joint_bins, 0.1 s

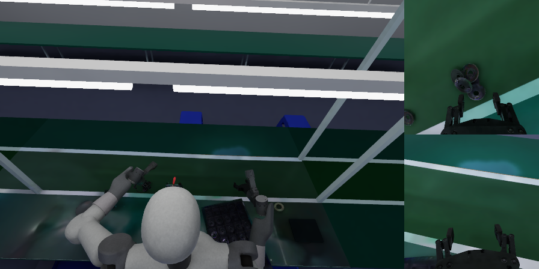R joints -6 16 23 -118 -10 54 48, 468 -323 212, 80 20 -56, 28 -96 5, 70. L joints -51 48 64 -80 -57 66 1, 508 317 66, 30 2 -95, -45 -88 -16, 50. Camera -127 -54 1246, 70 -1 -71, 2 -100 3

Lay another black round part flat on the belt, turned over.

128 128 128 128 128 128 128 255 113 109 161 159 149 101 82 179
